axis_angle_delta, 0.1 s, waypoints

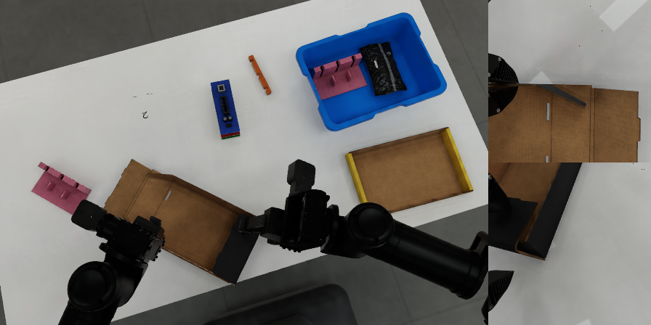R 271 -9 52, 7 43 -90, -47 -78 -41, 63. L 313 211 49, -2 -2 -100, 73 -68 0, 3. Camera 209 37 1024, 23 -7 -97, -29 -96 0

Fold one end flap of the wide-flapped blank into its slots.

right position: 0.1 1.0 0.0; rotation: 0.01 -0.01 -1.00 14.8; gripper: 4.6
left position: 0.1 0.0 0.0; rotation: 0.82 0.47 -0.32 0.1; gripper: 0.0
